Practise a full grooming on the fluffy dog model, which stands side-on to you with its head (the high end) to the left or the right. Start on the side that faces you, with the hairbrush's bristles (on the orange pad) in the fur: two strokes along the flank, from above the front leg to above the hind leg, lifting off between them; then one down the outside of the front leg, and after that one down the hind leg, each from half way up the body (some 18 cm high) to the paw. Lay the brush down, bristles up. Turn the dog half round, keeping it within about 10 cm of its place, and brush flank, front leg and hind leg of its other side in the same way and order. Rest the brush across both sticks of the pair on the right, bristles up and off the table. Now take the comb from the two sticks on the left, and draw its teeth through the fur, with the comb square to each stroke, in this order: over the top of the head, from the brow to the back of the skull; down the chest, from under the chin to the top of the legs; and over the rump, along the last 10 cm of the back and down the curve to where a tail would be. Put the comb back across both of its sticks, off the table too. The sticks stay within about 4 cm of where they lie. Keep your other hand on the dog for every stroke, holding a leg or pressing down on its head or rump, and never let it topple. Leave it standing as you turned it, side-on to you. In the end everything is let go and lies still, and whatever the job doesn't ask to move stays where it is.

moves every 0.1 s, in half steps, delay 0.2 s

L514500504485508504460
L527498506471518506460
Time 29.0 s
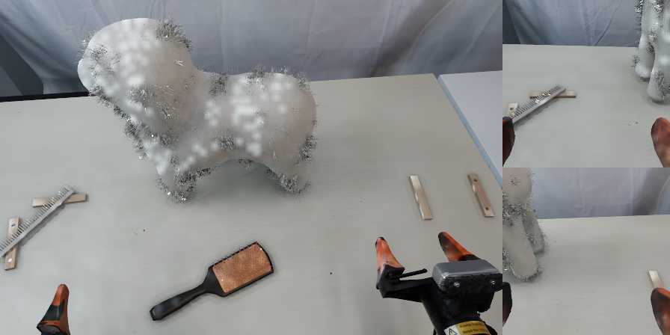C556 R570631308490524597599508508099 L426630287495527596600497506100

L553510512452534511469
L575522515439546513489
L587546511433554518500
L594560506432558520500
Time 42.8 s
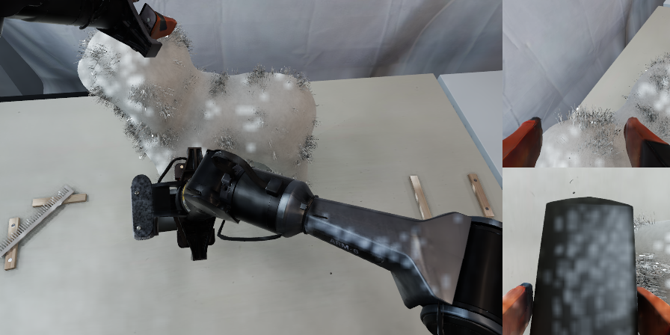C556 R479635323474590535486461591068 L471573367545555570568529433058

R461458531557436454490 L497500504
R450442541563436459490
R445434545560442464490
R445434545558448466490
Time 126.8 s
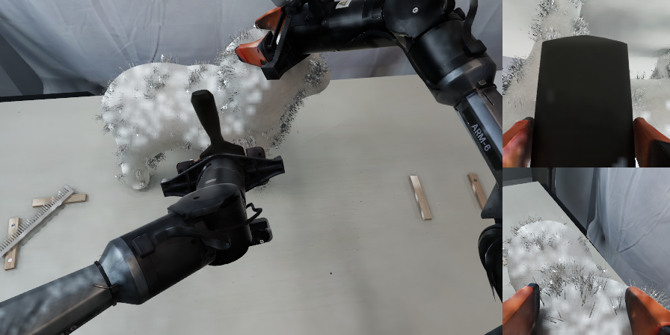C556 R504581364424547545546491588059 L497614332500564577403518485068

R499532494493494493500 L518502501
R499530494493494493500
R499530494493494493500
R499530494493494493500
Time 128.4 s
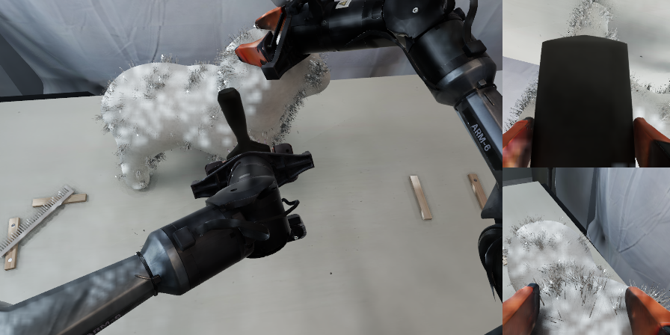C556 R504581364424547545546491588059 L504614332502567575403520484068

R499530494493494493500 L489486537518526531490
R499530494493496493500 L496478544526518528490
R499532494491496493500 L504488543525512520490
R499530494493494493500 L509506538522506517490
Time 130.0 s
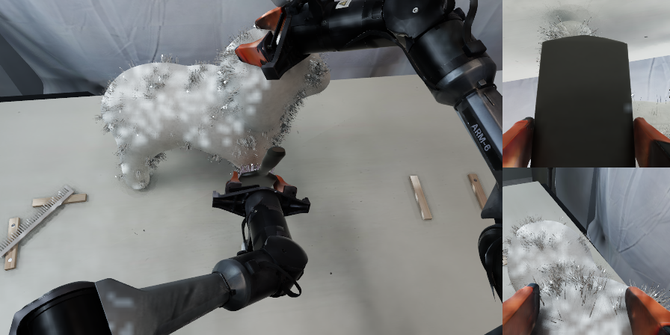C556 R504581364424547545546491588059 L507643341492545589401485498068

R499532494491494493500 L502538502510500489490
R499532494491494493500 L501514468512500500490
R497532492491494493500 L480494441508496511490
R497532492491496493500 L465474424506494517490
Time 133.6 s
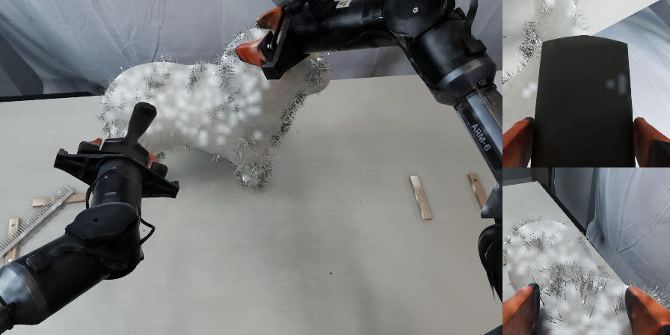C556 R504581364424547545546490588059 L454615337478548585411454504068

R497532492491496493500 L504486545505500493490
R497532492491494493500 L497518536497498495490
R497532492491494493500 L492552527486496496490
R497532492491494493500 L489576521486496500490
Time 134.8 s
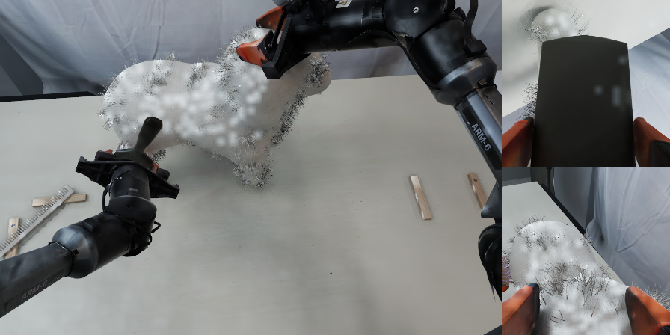C556 R504581365424547545547490588059 L449638347473553581412453502068

R496532489491494493500 L481564519517476523490
R496532489491494493500 L485538490514484526490
R496532489491494493500 L492516454512492530490
R496532489491494493500 L497506425507492519490
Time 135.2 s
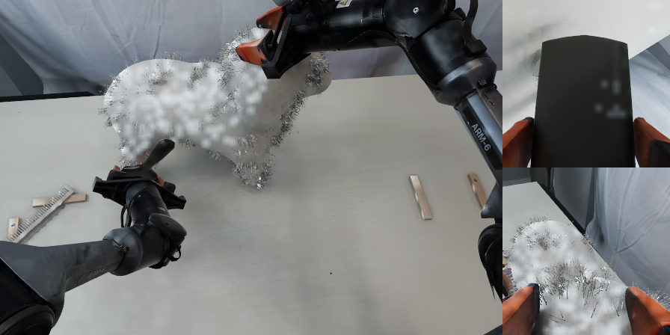C556 R504581365424547545547491588059 L448650348460545580417445490068

R496532489491494493500 L504492416511490508490
R496506487489492490500 L512466445519478468490
R496480485489492490500 L518444472523468439490
R496452485495496495500 L514450488522458420490
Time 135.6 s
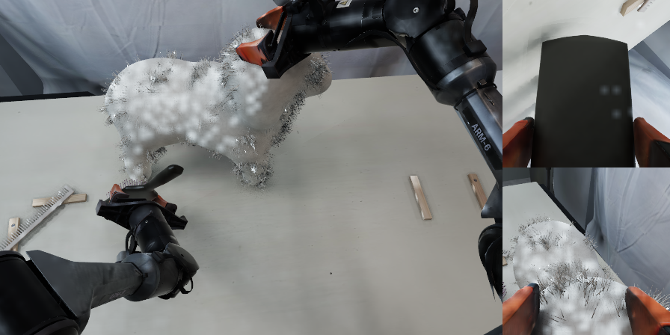C556 R504581365424547545547491588059 L449652338455540580422440486068

R498424488504502503500 L512466490516452415490
R497428490507504507500 L505492482512444417490
R496434489511504510500 L499506476508438420490
R493440491513502510500 L500508474507434424490
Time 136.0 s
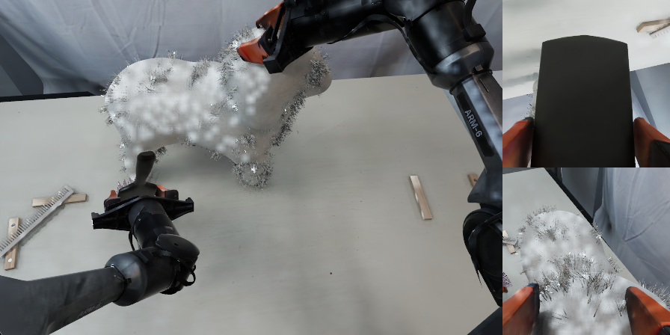C556 R505580364426555540544493590059 L452645335456550574410477463068

R493442491513500510500 L502502474507432426490
R495442491513502510500 L502494474508430428490
R493442491513500510500 L500492474508430428490
R495450491511500508500 L492490469506426432490
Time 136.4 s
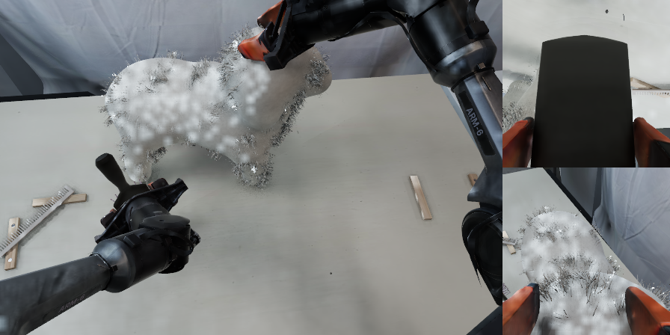C556 R505579364427555541545494589059 L452647330457567561427514433068

R497458493509500507500 L487490466505424436490
R497472495505502505500 L491492477502446456490
R496486497 L494496485501468478490
R498496500 L497496493501486492490
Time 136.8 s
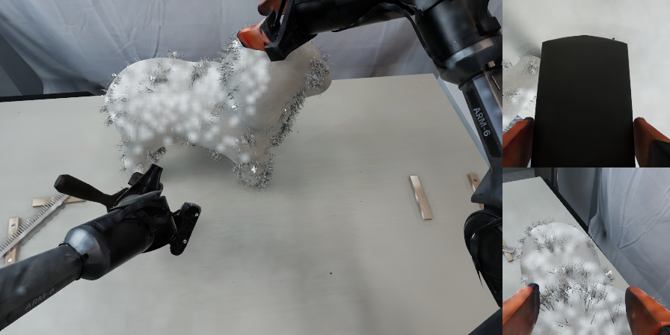C556 R505574364426551543545491589059 L451645326462580547466536413068

L498496498500492498490
L498494500502494498490
L498496500500494500490
hold
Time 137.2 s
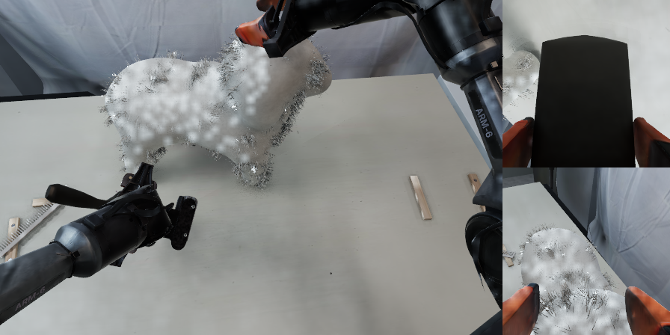C556 R504572363425550544546491588059 L451645325464582545475538411068

hold
hold
hold
hold
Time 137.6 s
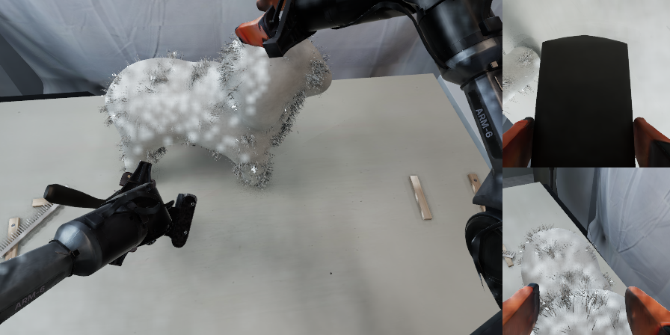C556 R504572363425550544546491588059 L451645325463582544477538410068

L498500488501476482490
L494496475502452462490
L508488471502436444490
L524478473504432434490
L542476478502434432490
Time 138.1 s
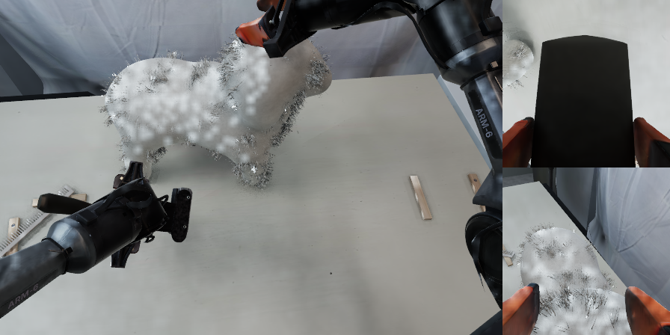C556 R504572363425550544546491588059 L450645322466586539496540408068

L548476479500434431490
L550482479495432435490
L548486479491430436490
R498482498492510515516 L546492478485428437490
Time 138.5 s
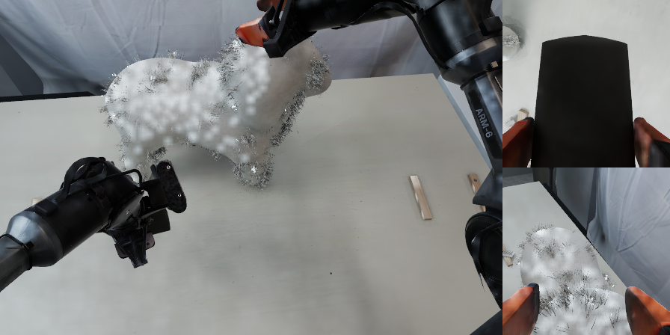C556 R504572363425550544546491588059 L456642319485595529544533416068

R495464495484520528516 L543492480483428439490
R494464469464528541508 L543494484478426442490
R490474444448528551500 L542498486476426444490
R490488416434524553500 L540502490472426445490
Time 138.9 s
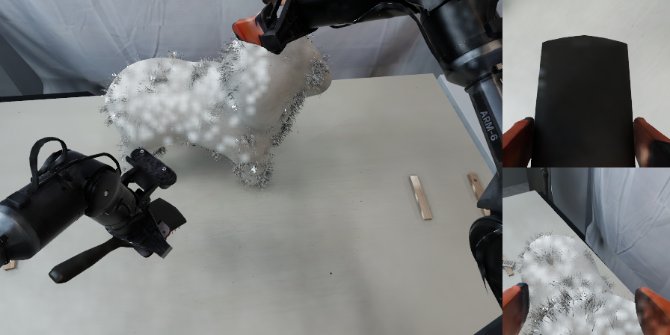C556 R504569363425546547553499585074 L462641315507598519581505441068

R488494401427520554500 L537506493467426447490
R490490389425516554500 L536510499465426448490
R491482383426514552500 L536516503463428450490
R489490393422512549500 L533518507460428454490
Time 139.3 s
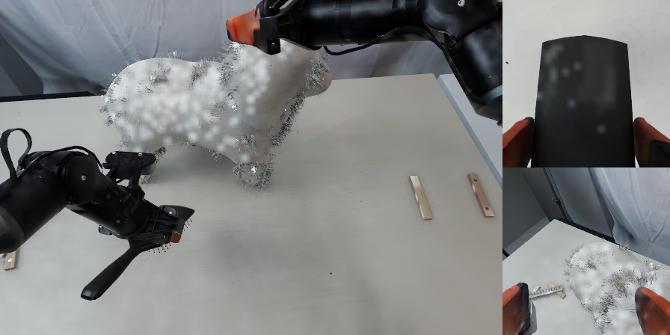C556 R503567349420541544559542569074 L468640314530595511594473481068

R488502405418512547500 L531518513458426454490
R482536433411512540500 L528518514456426455490
R479562452406512533500 L526518514454428455490
R477588474403514524500 L526518514450430456490
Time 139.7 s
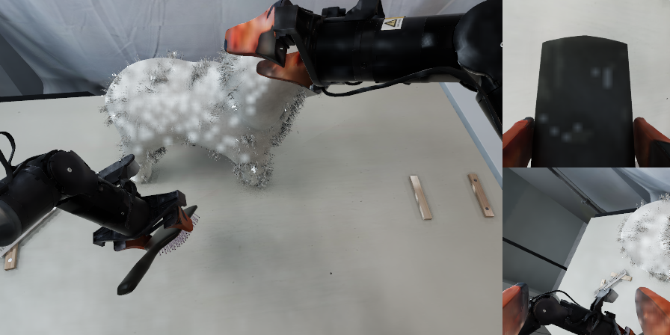C556 R502565333413535536547580538074 L473642315550587506583451527068

R478604487404516518500 L527516512448430456490
R479614489405516512500 L527512510446432456490
R481622493404518510500 L527508510444432455490
R481614479404518510500 L527506506442436457490
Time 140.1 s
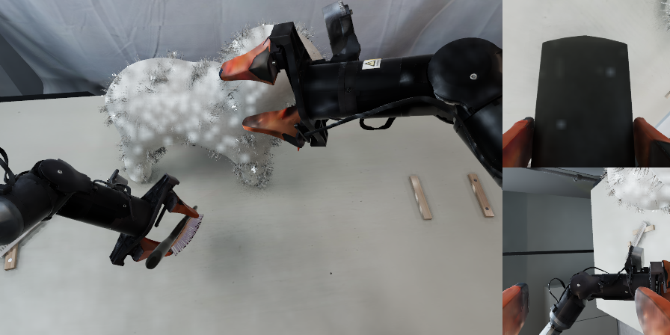C556 R499578328412539526537592488074 L477644317566574507551448568068

R481604463406518511500 L528506500438440457490
R473596448406516509500 L525508494440446457490
R468594441404514506500 L524510489441452459490
R468598457402516504500 L518508490452462467490
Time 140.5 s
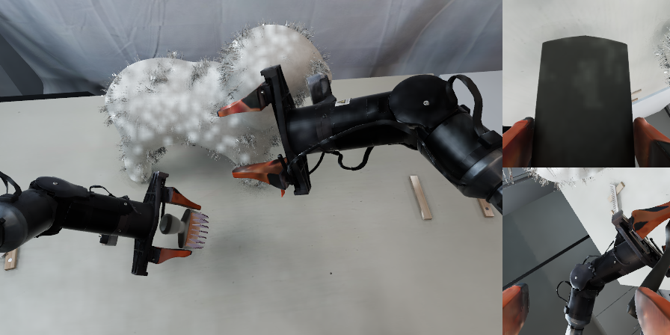C556 R497595324412545515528575440074 L481645318579561512511466594068

R472600472403520502500 L515506492461472474490
R488590474401518500500 L509504495476484484490
R501578468399514499500 L505504495487492490490
R476554472430504506500 L503502494495498495490
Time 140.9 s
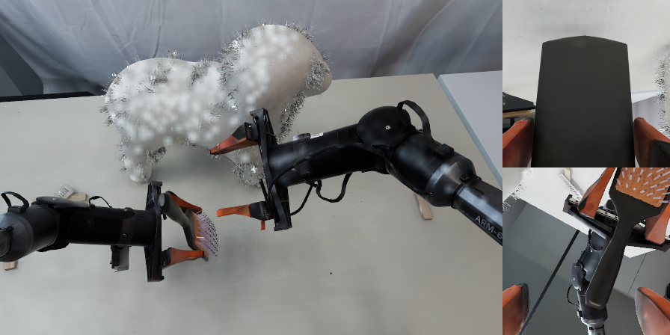C556 R493610319412548502518537409074 L483646317585551516487490599068

R450536483464500511500 L501504492
R429528490490496513500 L501504492
R419530488500496512500 L501504492
R429532490501496508500 L503502494
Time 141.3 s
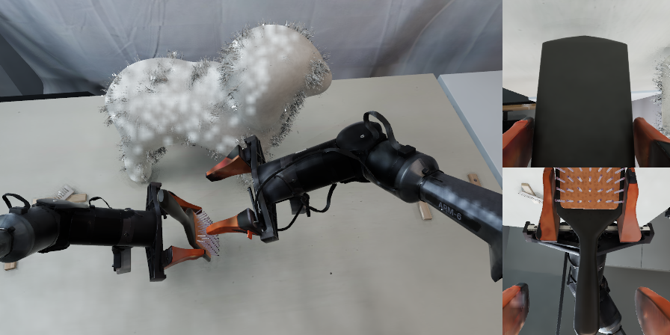C556 R488619316411545490513505401074 L483646317585549516485493599068

R437528491499498506500 L503502496
R460516496
R478506499
R490502501
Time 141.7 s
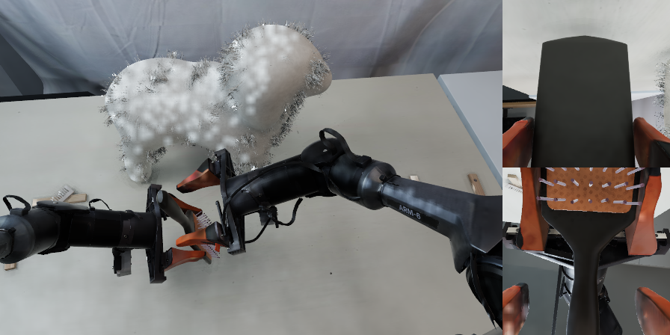C556 R478624314410542489515505401074 L484647317586549516485495599068

R494500499
R496500499
R496500499
hold
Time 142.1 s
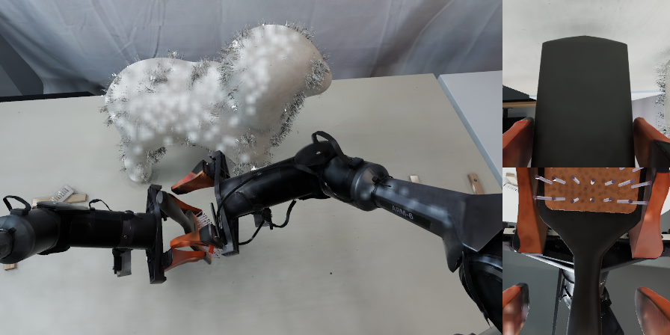C556 R476624313410542489515506401074 L484647317586549516485495599068

hold
R499498496
R499498496
hold
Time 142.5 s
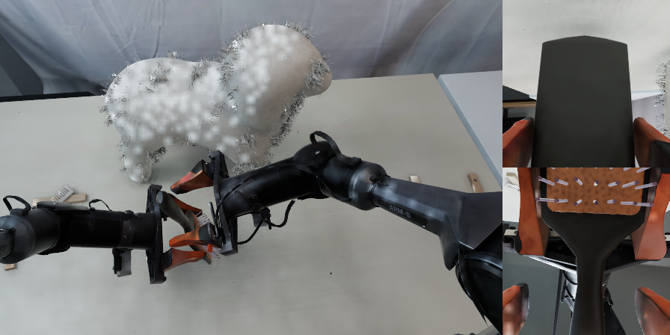C556 R476625314410541489514505401074 L484647317586549516485495599068

hold
hold
hold
R500500500500500500460
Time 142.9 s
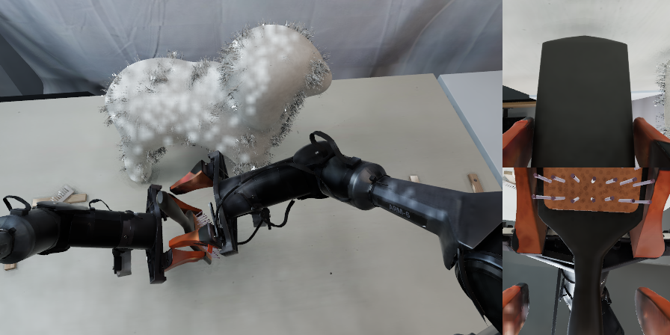C556 R476625313410541488515505401074 L484647317586549516485495599068

R500500500500500500460
R500500500500500500460
R500500500500500500460
R500500500500500500472
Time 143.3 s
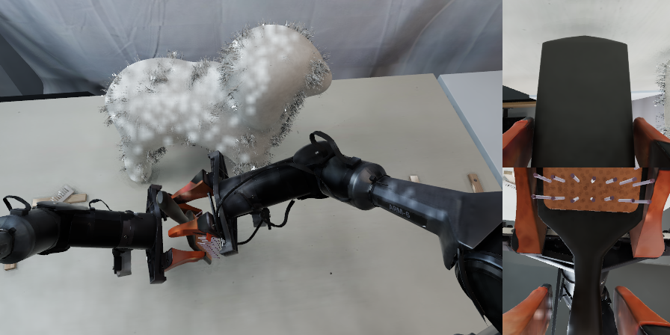C556 R476625313410541488515505401034 L484647317586549516485495599068

R500500500500500500478
R500500500500500500478
R500500500500500500478
L498500500500500500532
L498500500500500500532
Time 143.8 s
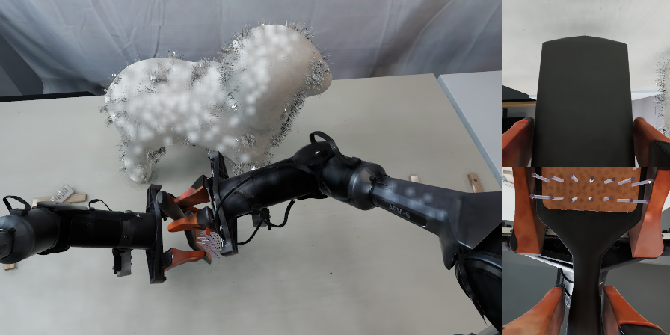C556 R476625313410541488515505401022 L484647317586549516485495599068

L500500500500500500527
L500500500500500500507
hold
hold
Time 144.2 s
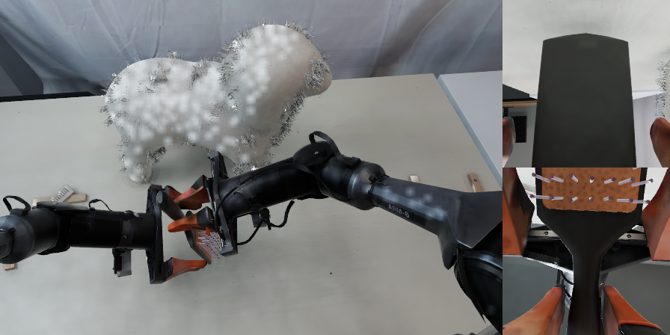C556 R476625313410541488515505401022 L484646317586548516485495599098

hold
L473482492500500502500
L448464484499502504500
L412458479498498514460
L393462474497494524460
R533504511509504491490 L360498502495476534460
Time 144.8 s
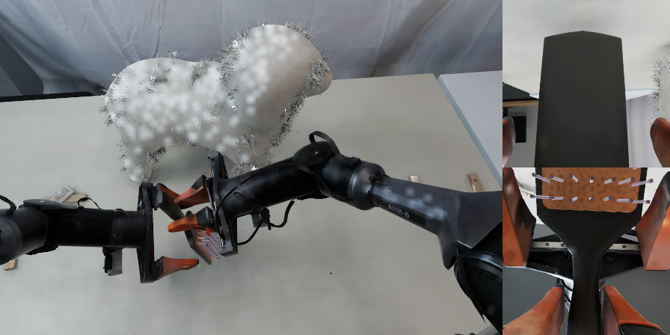C556 R476625313410541488515505401022 L479643316586549516485494599092

R566508522519506483490 L336528529492462541479
R614514537531510468490 L323546547489452535491
R646524550538514459490 L318550554487446531500
R666536554535516451490 L323546553487446518500
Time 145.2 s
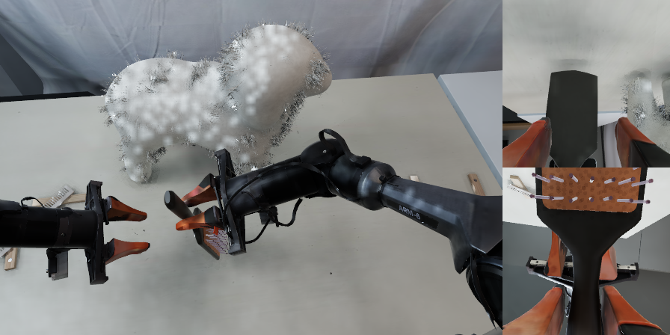C556 R481624315411545491515510402022 L457643316574562524473495596045

R674546554532516444490 L325546551486446510500
R676556552523514441490 L325540549491444505500
R678562552515512438490 L325536547494444501500
R677566548505510438490 L336532543496446499500
